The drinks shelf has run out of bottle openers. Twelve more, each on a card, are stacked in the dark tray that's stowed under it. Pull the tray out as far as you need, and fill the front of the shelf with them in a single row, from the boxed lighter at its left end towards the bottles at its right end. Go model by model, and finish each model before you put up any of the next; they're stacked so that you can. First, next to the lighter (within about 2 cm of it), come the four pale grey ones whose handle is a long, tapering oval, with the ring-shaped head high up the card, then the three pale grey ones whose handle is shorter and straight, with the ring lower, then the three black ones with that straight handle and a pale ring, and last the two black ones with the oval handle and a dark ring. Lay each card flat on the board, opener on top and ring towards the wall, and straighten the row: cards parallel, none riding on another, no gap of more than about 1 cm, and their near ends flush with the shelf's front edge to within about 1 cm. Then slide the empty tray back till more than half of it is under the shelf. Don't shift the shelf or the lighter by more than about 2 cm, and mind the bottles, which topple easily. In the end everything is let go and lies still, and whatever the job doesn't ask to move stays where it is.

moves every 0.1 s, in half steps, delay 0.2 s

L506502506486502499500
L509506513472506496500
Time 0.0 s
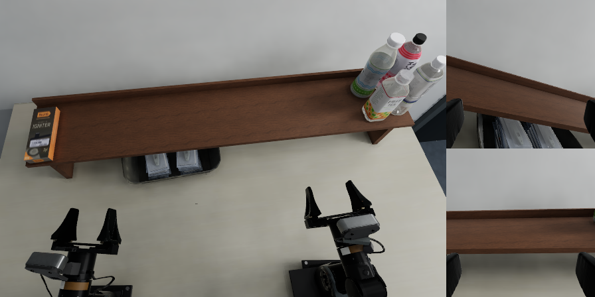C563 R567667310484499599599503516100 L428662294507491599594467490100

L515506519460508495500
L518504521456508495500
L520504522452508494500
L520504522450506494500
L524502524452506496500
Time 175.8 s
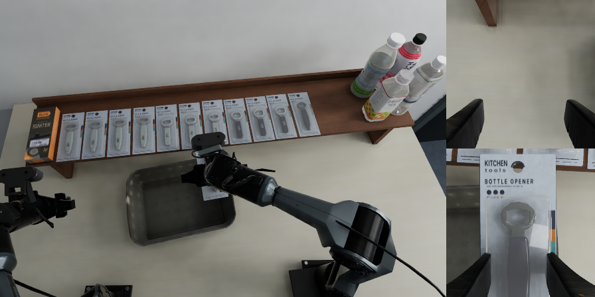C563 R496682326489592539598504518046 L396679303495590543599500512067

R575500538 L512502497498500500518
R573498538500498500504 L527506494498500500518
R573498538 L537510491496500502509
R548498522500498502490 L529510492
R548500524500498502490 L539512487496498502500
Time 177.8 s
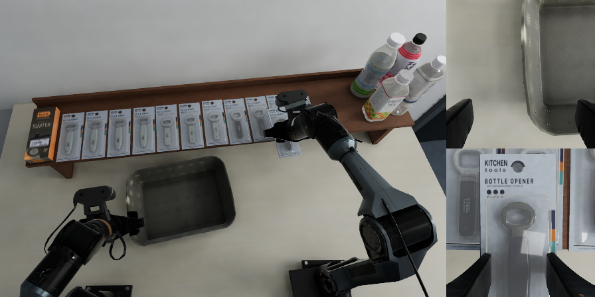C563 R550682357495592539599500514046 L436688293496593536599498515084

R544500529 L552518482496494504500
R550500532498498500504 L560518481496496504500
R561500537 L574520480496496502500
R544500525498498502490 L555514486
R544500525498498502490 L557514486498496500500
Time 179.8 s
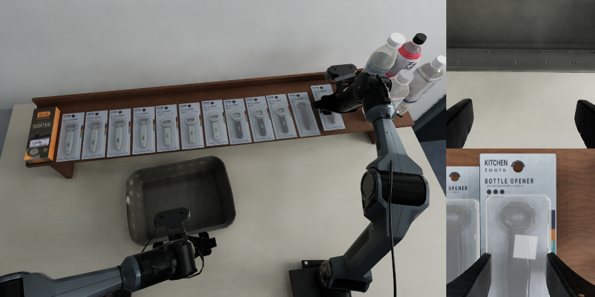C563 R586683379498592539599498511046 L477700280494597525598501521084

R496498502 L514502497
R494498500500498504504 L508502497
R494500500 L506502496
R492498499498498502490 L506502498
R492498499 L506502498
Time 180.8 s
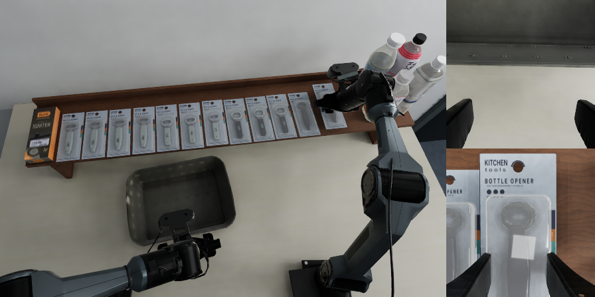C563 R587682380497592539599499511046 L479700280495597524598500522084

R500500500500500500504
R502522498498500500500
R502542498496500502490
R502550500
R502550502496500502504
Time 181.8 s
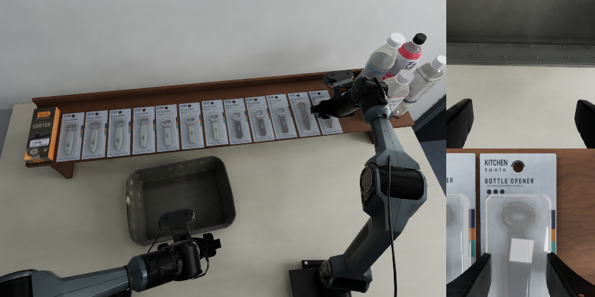C563 R586690379495593536599500512046 L479701280495597524598499522084

R502504502 L492584503
R502504502500502500490 L492556503
R504504502 L492528503
R502504502500502500514 L486508527
R502504502500502500513 L478502550
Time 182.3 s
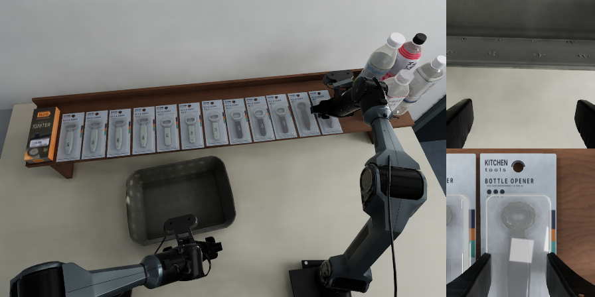C563 R586690379495593536599500512046 L480713279496597523597499522084

R502474498504500498508 L475502564504502504500
R501442492506500498500 L479500567504504504500
R501432492506500498500 L486498555504504502500
R495434465508500499509 L483498561508506503500
R487446439508500499509 L480498573510504503500
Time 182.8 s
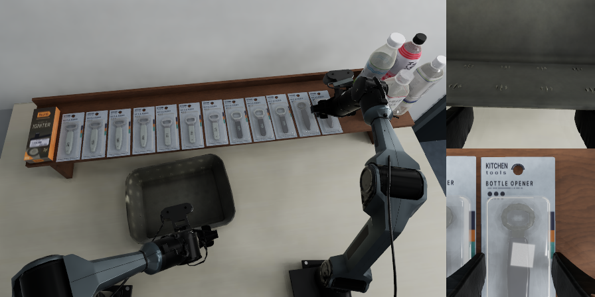C563 R586688380495593537599500512058 L477714288494597523597500524084

R484460425506500498505 L480498575510504505500
R482476420 L480496577510506505500
R480486418 L480496575510506505500
R479492412 L480496577512506503500
R483492435 L483496559510504503500
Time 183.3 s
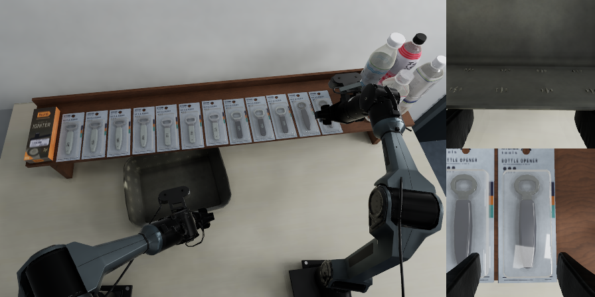C563 R585680368496591541599499511066 L474714301493596527597500524084

R483492435504498500500 L483496559510504503500
R483492429 L481496563510504505500
R480494416 L480496573510504505500
R483494436 L483494559508504505500
R483494435 L486494553508506505500
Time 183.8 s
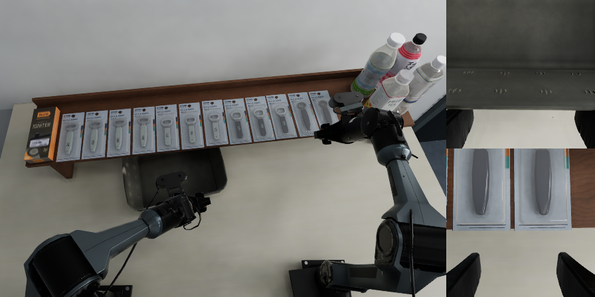C563 R582680352496591541599499511066 L472714313493594532597499524084

R481494428 L484494553508506505500
R479496414502498502500 L484496557510504503500
R483498431 L484496549508504503500
R483498429 L487496543506504502500
R482500420 L487494543
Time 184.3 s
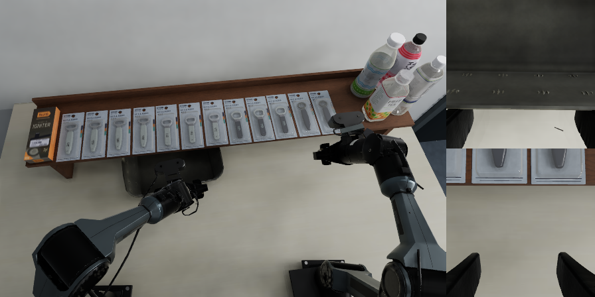C563 R579679338495590543599499512066 L469714323492593536597499524084

R485500431 L489494535
R489500455 L492496521
R494500477 L495496510
R497500486 L500484480
R497500488 L506472452500502502500
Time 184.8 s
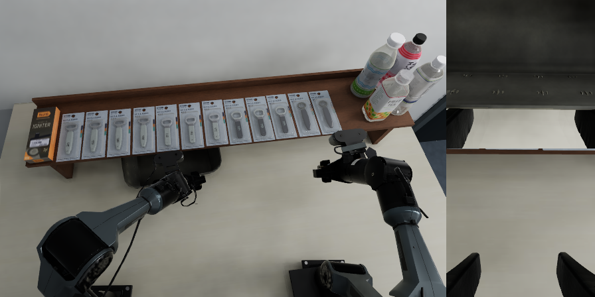C563 R576679327495590544599500512066 L468714329491592538597500523084

R497502488 L504472452
R499502492 L500460454
R498500494 L495454461
L495450463
L494454469
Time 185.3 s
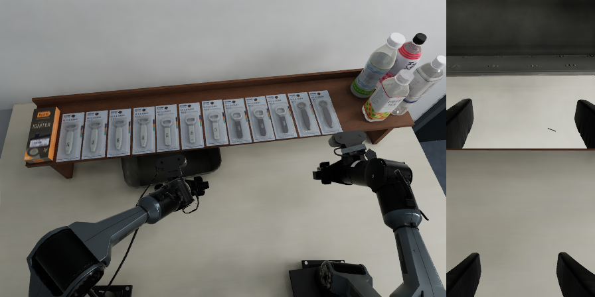C563 R576679326494590543599500512066 L471709323493592539598499521084

L494466479
L495468486
L495470488
L497470490
L497472490
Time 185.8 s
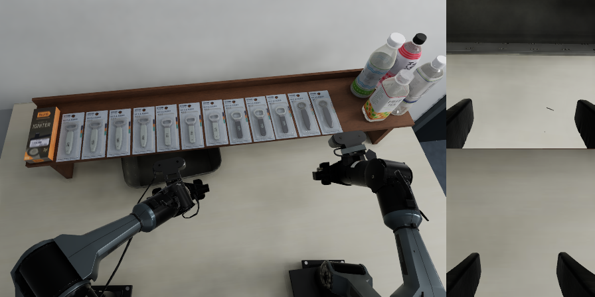C563 R576679325494590543599500513066 L471702318492592538597500523084

L495472492
L495474490
L495474492
L497478492
L494482496
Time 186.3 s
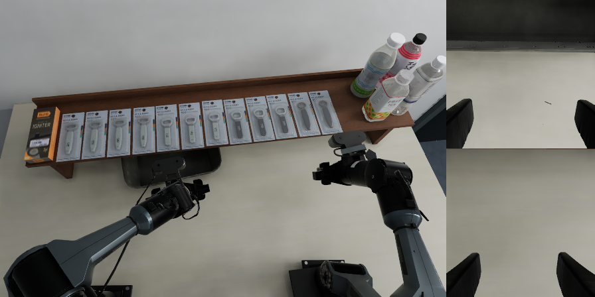C563 R576679325494590543599500512066 L471699317491592538597500523084

L494486496
L494490498
L494490498
L494490498
L494490498
L496492498
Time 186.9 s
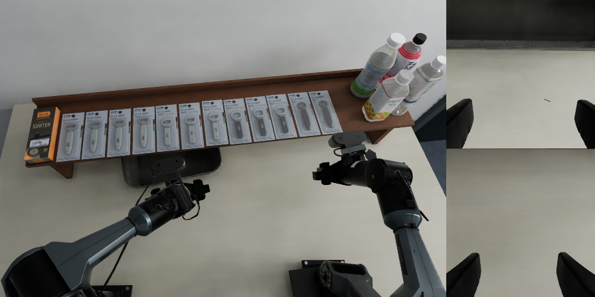C563 R576679325494590543599500513066 L471697316491592538597500523084

L496496500
hold
hold
hold
hold
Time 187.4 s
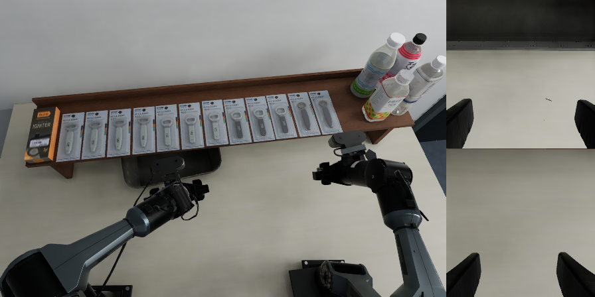C563 R576679325494590543599500513066 L471696316491592538598500522084

hold
hold
hold
hold
hold
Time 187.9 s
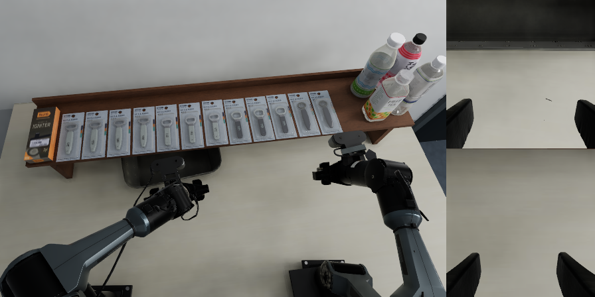C563 R576679325494590543599500513066 L471696316491592538598500522084

hold
hold
hold
hold
hold
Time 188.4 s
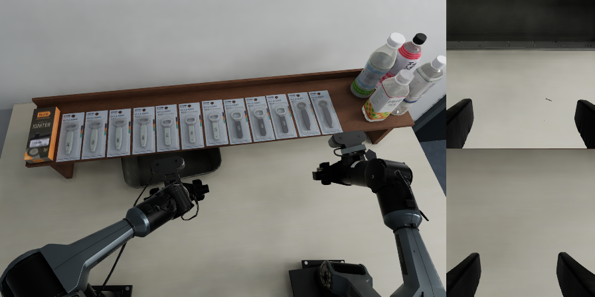C563 R576679325494590543599500513066 L471696316491592538598500522084

done
